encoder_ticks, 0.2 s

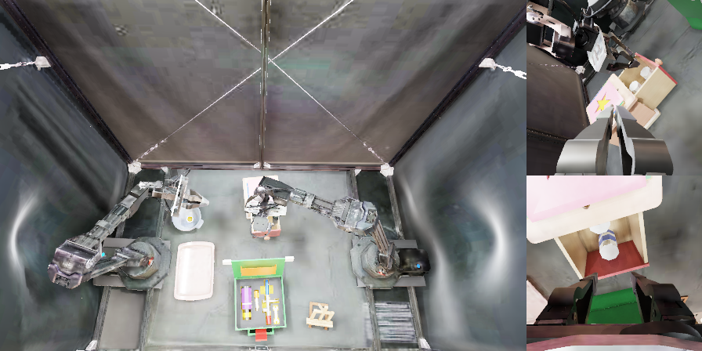R joints -23 30 -23 18 94 -105, 126 -19 134, -35 -5 -94, -15 -98 11, 42. L joints 73 -24 51 -80 69 -17, 172 203 244, -4 -94 -34, -64 29 -72, 0. Camera -204 20 1248, 43 -2 -90, 0 -100 2
1783,2389,1784,2247,3114,855,42,2883,1774,2630,1143,2828,1856,0

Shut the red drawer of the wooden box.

1804,2365,1797,2222,3098,995,43,2883,1774,2630,1143,2828,1856,0
